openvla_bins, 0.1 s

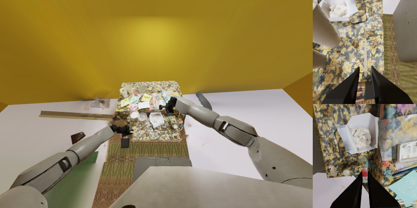R 111 81 904, -19 52 83, -5 -85 52, 12. L -248 292 904, 65 35 67, 9 84 -53, 29. Base. Camera 969, 0 -54 -84

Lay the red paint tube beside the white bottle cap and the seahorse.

133 141 128 125 128 128 22 127 126 126 128 128 128 85 128 128 128
